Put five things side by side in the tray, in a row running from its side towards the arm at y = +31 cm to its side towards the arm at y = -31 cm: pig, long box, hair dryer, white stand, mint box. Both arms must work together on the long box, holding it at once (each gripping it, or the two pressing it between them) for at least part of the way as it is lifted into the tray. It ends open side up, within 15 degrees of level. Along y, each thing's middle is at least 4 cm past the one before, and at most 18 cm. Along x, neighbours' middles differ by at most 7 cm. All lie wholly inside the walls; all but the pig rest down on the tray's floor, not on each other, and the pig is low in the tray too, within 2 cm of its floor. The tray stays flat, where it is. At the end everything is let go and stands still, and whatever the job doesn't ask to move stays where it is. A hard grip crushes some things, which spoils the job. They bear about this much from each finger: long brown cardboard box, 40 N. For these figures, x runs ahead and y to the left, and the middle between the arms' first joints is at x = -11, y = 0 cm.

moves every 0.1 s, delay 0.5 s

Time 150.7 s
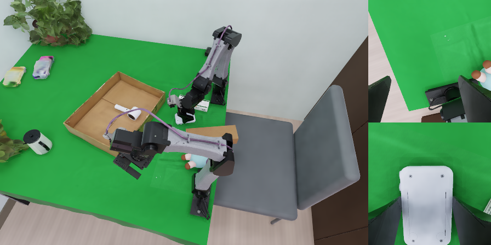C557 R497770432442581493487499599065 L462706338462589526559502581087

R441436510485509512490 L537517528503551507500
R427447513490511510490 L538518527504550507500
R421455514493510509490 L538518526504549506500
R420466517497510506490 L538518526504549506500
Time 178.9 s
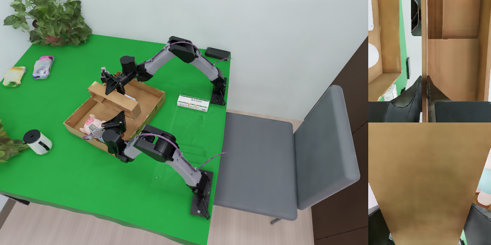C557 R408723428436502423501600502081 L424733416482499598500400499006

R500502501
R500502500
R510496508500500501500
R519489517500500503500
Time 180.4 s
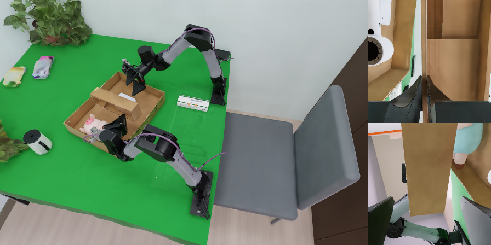C557 R442730447436526428519596518087 L424738415481517597495401516006

R578530515538497503500 L483471501470500544495
R576531518538499502500 L481471499468499543495
R573532520537500500500 L480473498467499542495
R568533522535502498500 L480476497466498540495
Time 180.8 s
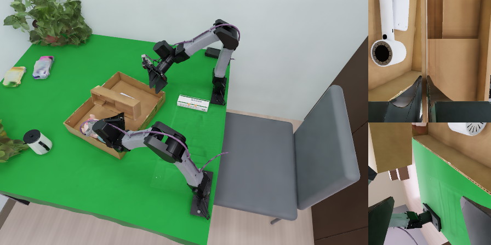C557 R466734451438548439522586546087 L424736416478536591512409539006

R563534524534505497500 L480477495465497538495
R552537522532507497500 L478489494463497535495
R541538522529510498500 L477502493462497531495
R518533516521511498500 L477514490470496521495
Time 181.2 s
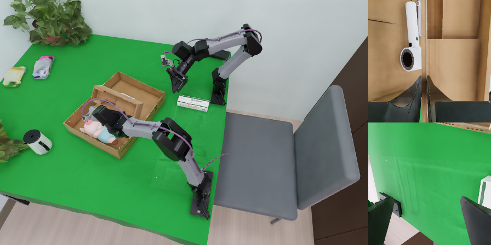C557 R498740452442570459519561577087 L421735417463558573540440569006

R501527510514512499500 L479525486478494510495
R494520508508510499500 L484516486487495505495
R498516507505506499500 L489500492494497505495
R501513508504503500500 L492488497498499505495
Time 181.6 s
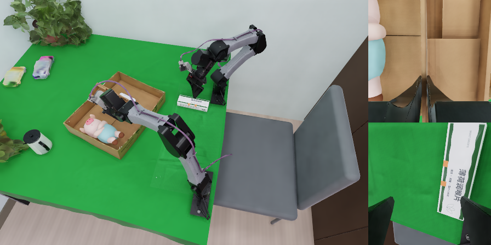C557 R517746454448582476515536592087 L418734418446565554553476582006

R503513507503502500500 L493486499500500505495
R504513507503501499500 L494486500500500504495
R504513507503501499500 L495487500500500504495
R503509505 L496488501501500504495
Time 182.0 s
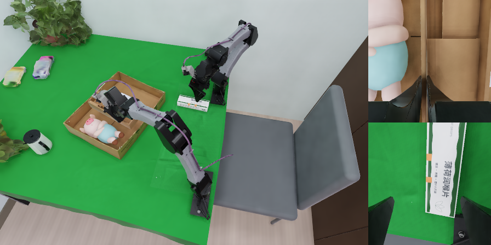C557 R517750454447584489523527593087 L415744414441571538550495587006

R501505503 L498493500
R501502501 L499494500
L500495500
L501495500
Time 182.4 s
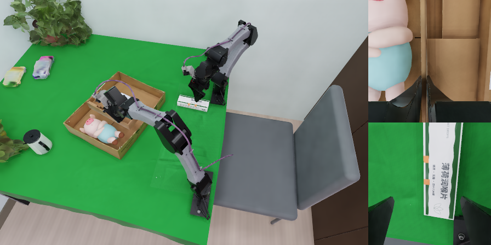C557 R517753456447585491525525594087 L413742414439570537549497587006

L501495500
L501496500
L501496499
L501497499
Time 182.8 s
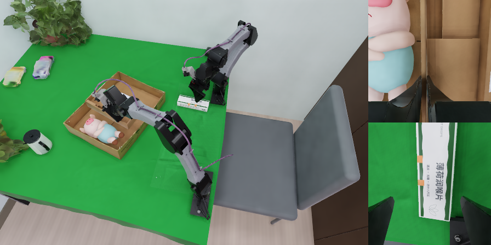C557 R517753456447584492525524594087 L413741414438569537550497587006

L501497499
hold
L502503499
L502504499
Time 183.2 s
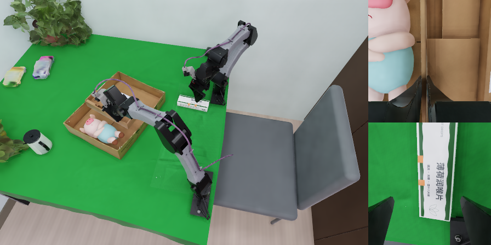C557 R517753456447584492525524594087 L413741414438569538550497587006

L501504499
L501504499
L501503499
L501503500
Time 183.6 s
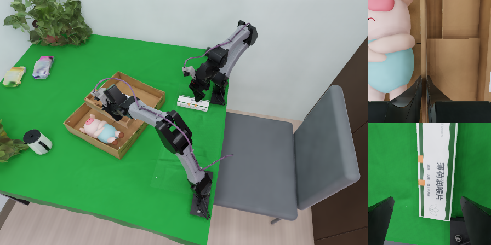C557 R517753456447584492525524594087 L412739414437568538550497587006

L501502500
hold
hold
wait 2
L500503499499500499495
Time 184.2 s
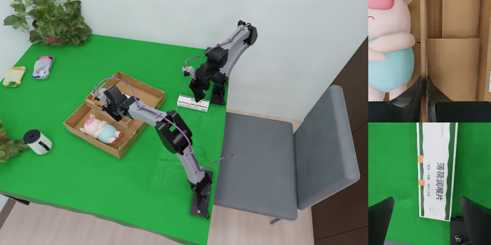C557 R517753456447584492525524594087 L413740414438568538550497587006

L500506499
L499508498
L500510498499501498495
L500508499
L500506501
L499506500
L499506500
L499506500
L499506500
L499506500
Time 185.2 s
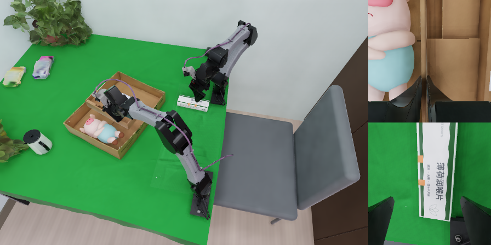C557 R517753456447584492525524594087 L413741414438569538550498587006

L499506500
L499506500
L500506501
L500506502
L500505502
L500504501
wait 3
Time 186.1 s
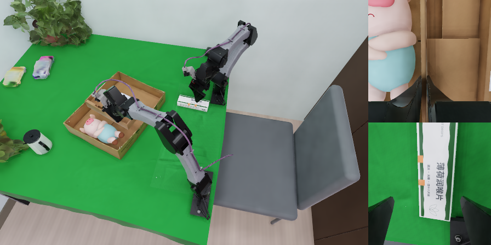C557 R517753456447584492525524594087 L413741414438569538550498587006

R500505500502500498487 L499505501499500500495
R500509500504499496487 L498510501499500499495
R500518500508499492492 L497521501497500498495
R499524499511499490500 L497530502497499497495
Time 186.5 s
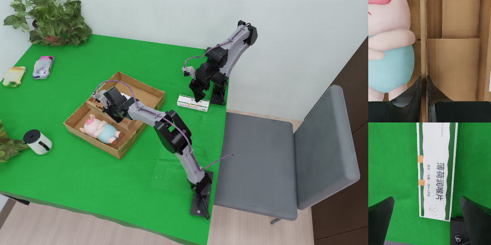C557 R517753456447584492525524594087 L413743414439570537550497586006

R500527500512499489500 L497532502496499496495
R500527501511500489500 L498532501496499496495
R500520500508500492500 L498524501497500497495
R499514500505499495500 L497514501
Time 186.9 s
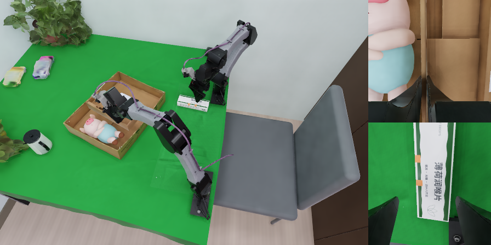C557 R517756456451587496526519595074 L413746414440571537550498586006

R499507500502499498500 L497504502
R499503500 L497499502
hold
hold
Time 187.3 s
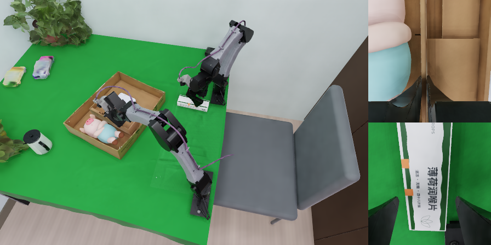C557 R518765456463593509527501596074 L413758414445576533550499586006

hold
R499500500500499500475 L499499500500499501515
R500500500500499499475 L499499500500499501515
R500500500500500499486 L499500500500499500513
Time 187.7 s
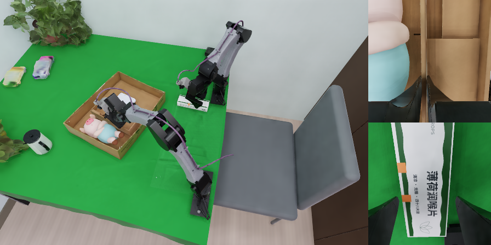C557 R518767456465593511527499596074 L412759414444576533550499586006

R500500500500500499493
R500500500500500499493
R500500500500500499493
R500500500500500500504
R500500500500500500490
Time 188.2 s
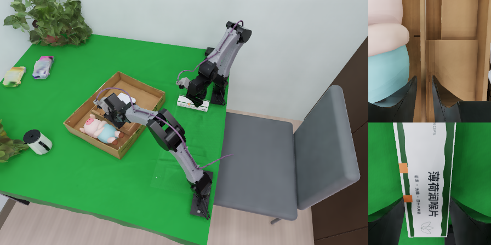C557 R517767456465593511526499596056 L412758415444576534550499586020

L499478501503500504500
R500500500500500500504 L497455503506500507500
R500486499496500503500 L504440493507499508500
R500472499493500506500 L511425483508498509500
R489447499486500513500 L521424466507497507500
R475427496479502519490 L530440450505495503500
R452429499482503519490 L537465439502494497500
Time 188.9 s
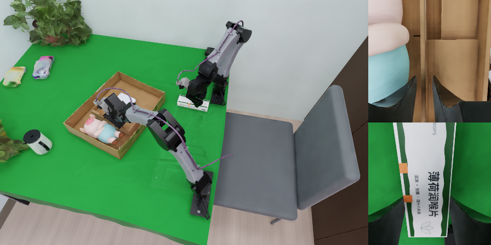C557 R517767456465593510526499596056 L412758415444576534550499586020

R437440503488502516504 L542482436500494494500
R427458507496501510500 L544490435499495492500
R425469509500500506500 L544491435499495492500
R421475509502500504490 L544491435499495493500
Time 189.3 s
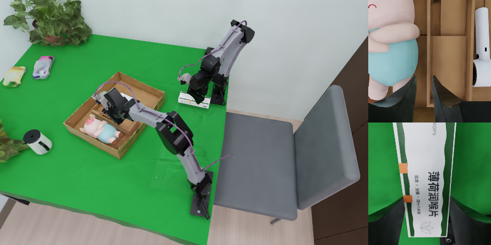C557 R516756458458591502528511595056 L416737406438570536548498588020

R419476510502501504490 L544493435499495494500
R417475510503503505504 L544494436498496493500
R417476510503504505500 L544496436498496493500
R419478512504506504500 L543497437498497493500
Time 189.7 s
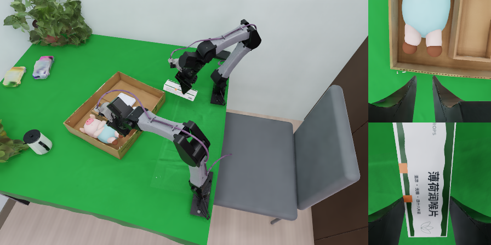C557 R490743462449586500535521591056 L431733380443577527538497592020

R420480515505508503490 L544498437497498493500
R425487517506508501490 L543498439497499494500
R428493518507509501504 L542498440497500494500
R452507511506506499500 L533500452497501495500
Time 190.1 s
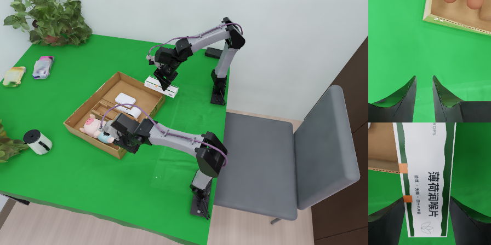C557 R467741465450587505539517591056 L442731360448583519529496596020

R476519503504504497490 L523502464497503497500
R492511500502503499490 L513504482498505499500
R493497499502503502504 L508503494499506500500
R493488499501503504500 L507502502500506500500
